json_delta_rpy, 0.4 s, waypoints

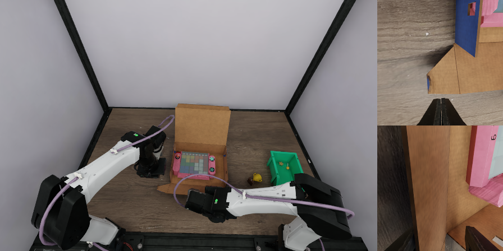R 186 -57 50, 65 -7 -76, 76 -3 65, 36. L 224 169 118, 6 -16 -98, -5 -99 16, 0. Camera -130 48 804, 68 0 -73, 2 -100 1

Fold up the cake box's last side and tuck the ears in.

{"right": {"position": {"x": 3.1, "y": 5.1, "z": 7.1}, "rotation": {"roll": 0.9, "pitch": 0.3, "yaw": 1.0}, "grip": 0.40}, "left": {"rotation": {"roll": -0.1, "pitch": 0.0, "yaw": 0.0}, "grip": 0.01}}
